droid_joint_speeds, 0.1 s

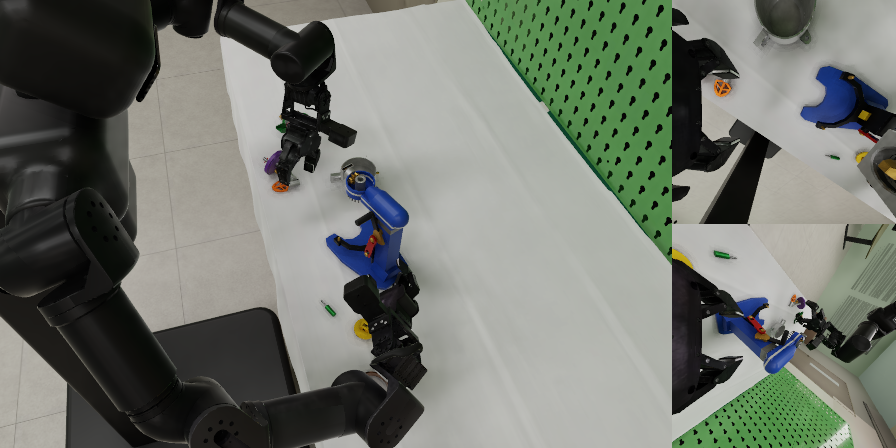R joints -21 -34 32 -61 -8 -45 56, 471 -130 162, 21 94 -28, 83 -3 55, 60. L joints -63 52 -79 -99 71 80 -22, 357 211 100, -22 -29 -93, -70 -62 36, 89. Camera 242 -662 1050, 14 60 -79, 97 -23 0

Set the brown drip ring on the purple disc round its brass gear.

[0.00, 0.00, 0.00, 0.00, 0.00, 0.00, 0.00, 0.43, -0.53, 0.10, -0.84, 0.13, -0.28, -0.39, -0.80, 0.14]
